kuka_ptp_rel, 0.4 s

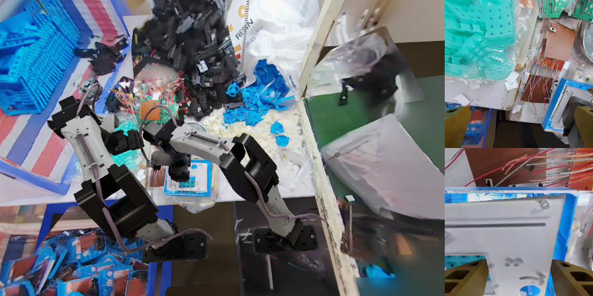R joints 53 122 98 -66 0 -34, 251 147 56, 1 1 -100, 100 -6 1, 54. L joints 33 94 84 -75 12 17, 279 321 161, 19 -12 -97, 25 -95 17, 93. Camera -85 29 842, 46 -3 -89, -7 -100 0

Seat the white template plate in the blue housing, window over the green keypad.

R: PTP_REL {A1 0.08, A2 1.52, A3 0.02, A4 0.07, A5 0.00, A6 0.10}
R: GRIP(41.3)
L: GRIP(93.6)
